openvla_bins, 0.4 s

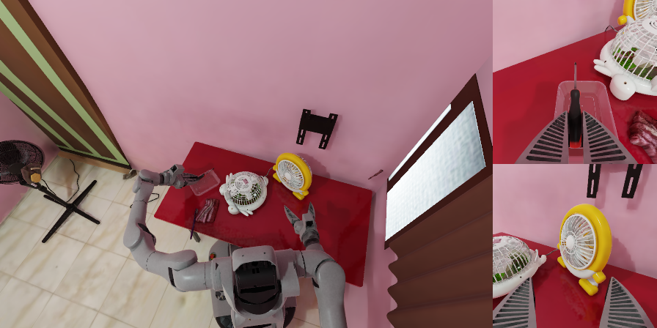R 263 215 1331, -9 -54 84, 99 -13 2, 119. L -295 88 1542, 61 5 79, 56 68 -47, 20. Camera 1410, -3 -55 -83

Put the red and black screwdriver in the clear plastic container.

128 128 128 128 128 128 252 130 130 133 128 128 128 0
